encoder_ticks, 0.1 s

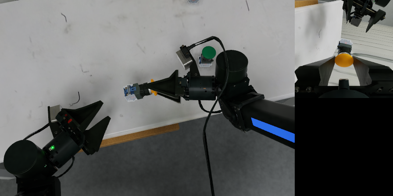R joints 12 114 51 40 -62 60, 390 -13 184, 25 95 -18, -11 21 97, 41. L joints 2 98 23 63 56 -95, 345 112 199, 57 -81 -10, -26 -7 -96, 70. Camera 172 40 817, 30 -5 -95, -18 -98 0
2182,3349,2631,2505,1339,2728,41,2068,3163,2315,2770,2681,967,70

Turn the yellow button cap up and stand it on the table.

2194,3325,2650,2399,1409,2630,0,2114,3139,2295,2758,2700,982,72
